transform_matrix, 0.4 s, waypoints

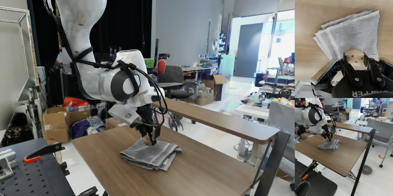R 646 65 58, 26 4 -96, -9 100 1, 45. Camera 269 -426 379, 58 78 -24, 80 -60 0
matrix: -0.961 -0.091 0.262 0.646 -0.085 0.996 0.037 0.065 -0.264 0.013 -0.964 0.058; gripper: 0.045

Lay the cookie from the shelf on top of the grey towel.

matrix: -0.960 -0.082 0.270 0.647 -0.080 0.997 0.018 0.058 -0.270 -0.004 -0.963 0.043; gripper: 0.068
